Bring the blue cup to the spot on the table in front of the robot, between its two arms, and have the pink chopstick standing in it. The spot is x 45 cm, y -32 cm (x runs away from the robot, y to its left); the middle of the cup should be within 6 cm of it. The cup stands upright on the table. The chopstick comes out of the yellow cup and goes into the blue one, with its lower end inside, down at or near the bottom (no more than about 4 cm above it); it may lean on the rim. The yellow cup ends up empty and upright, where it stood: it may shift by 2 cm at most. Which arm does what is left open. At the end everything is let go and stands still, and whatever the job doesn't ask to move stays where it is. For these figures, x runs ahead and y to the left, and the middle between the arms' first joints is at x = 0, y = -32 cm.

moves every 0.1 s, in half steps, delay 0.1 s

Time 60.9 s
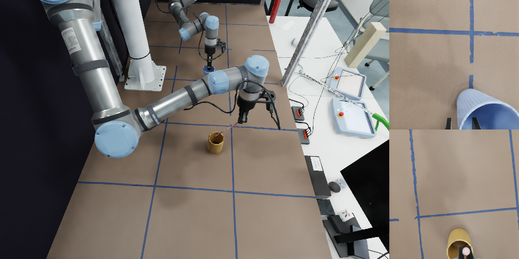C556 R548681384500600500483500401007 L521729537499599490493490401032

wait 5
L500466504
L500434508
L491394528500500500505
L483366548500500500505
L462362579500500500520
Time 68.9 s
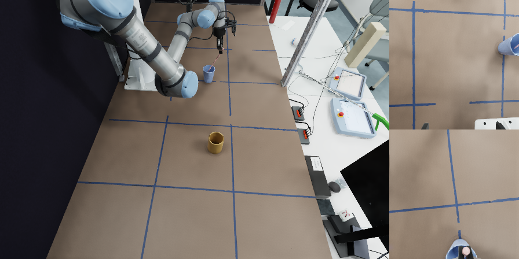C556 R537691526517599497483500401007 L487671593499599490493490401088

R498542498
R498544498
R498548498
R496550498
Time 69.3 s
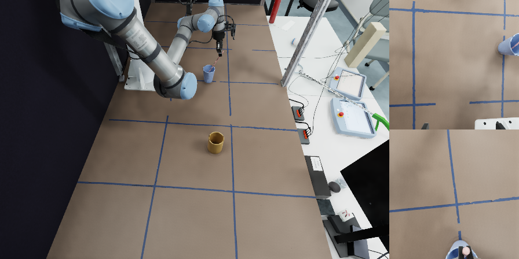C556 R537696526517599497483500401007 L487671593499599490493490401088

R496552498
R496552496
R498542496
R498534496
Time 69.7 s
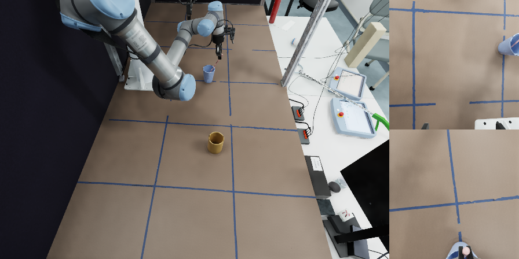C556 R537702526517599497483500401007 L487671593499599490493490401088

R498528498
R498520498
R500514498
R500510498500500500524
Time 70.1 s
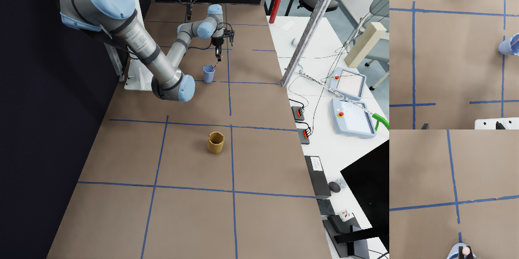C556 R537704526517599497483500401007 L487671593499599490493490401088

R500508496500500500524
R500506496500500500524
R500504496500500500524
R500504498500500500520
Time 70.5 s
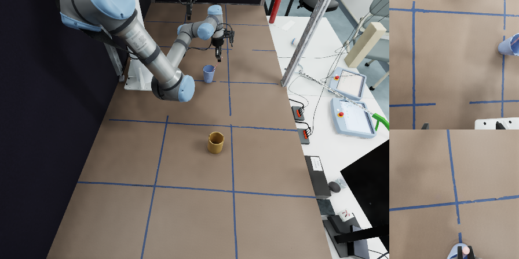C556 R537705526517599497483500401019 L487671593499599490493490401088

hold
hold
hold
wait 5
R492452500500500500529
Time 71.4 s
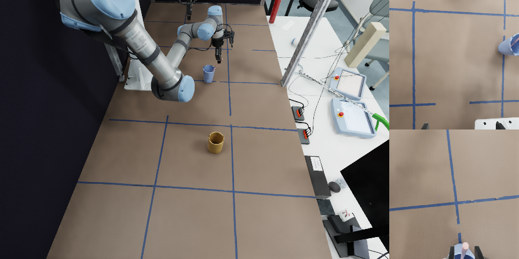C556 R537706525517599497483500401031 L487671593499599490493490401088

R484406502500500500529
R476360504500500500540
R474328507502500500540
R480360504502500500540
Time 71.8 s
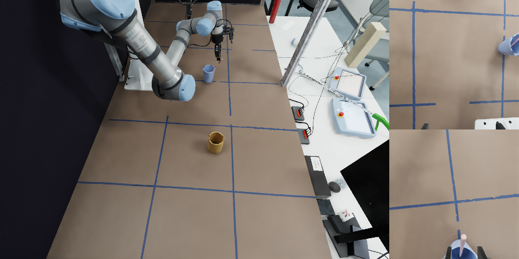C556 R534695526516599496483499401055 L487671593499599490493490401088

R486400502502500500533
R492440502502500500523
R496468500500500500518
R500484502500500500514
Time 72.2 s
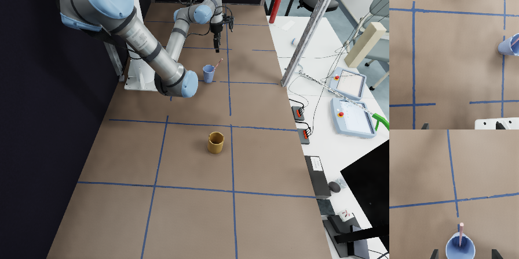C556 R533684526516599497483500401079 L487671593499599490493490401088

R502496502500500500505
R502504500
R502510500
R502510500
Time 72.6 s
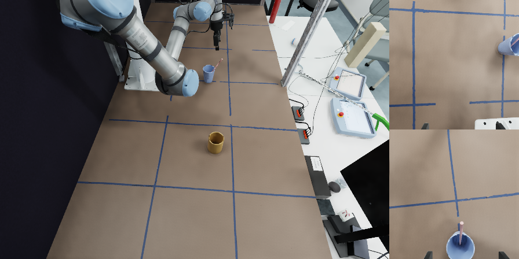C556 R532681526516599497483500401088 L487671593499599490493490401088

R502510500
R500510498
R500508498
R498506498
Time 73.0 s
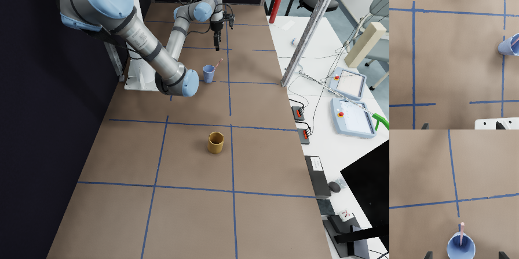C556 R533682526516599497483500401088 L487671593499599490493490401088

hold
hold
hold
hold
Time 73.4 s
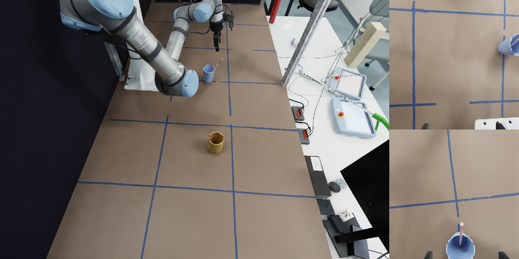C556 R533683526516599497483500401088 L487671593499599490493490401088

hold
hold
hold
hold
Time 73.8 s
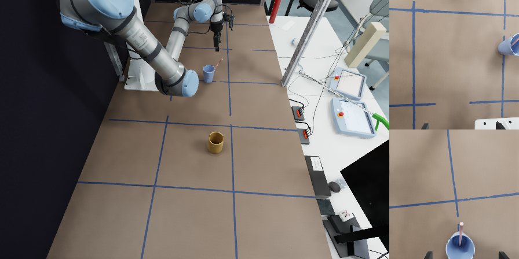C556 R533683526516599497483500401088 L487671593499599490493490401088

hold
hold
hold
hold
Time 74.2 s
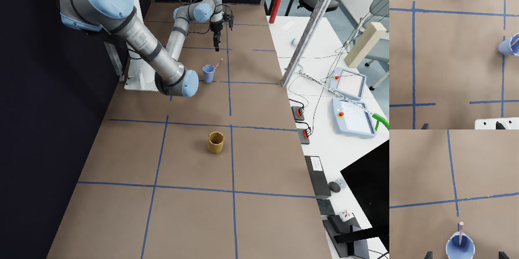C556 R532683526516599497483500401088 L487671593499599490493490401088

hold
hold
hold
hold
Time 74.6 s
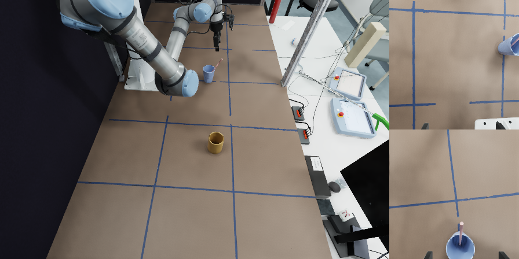C556 R532682526516599497483500401088 L487671593499599490493490401088

done
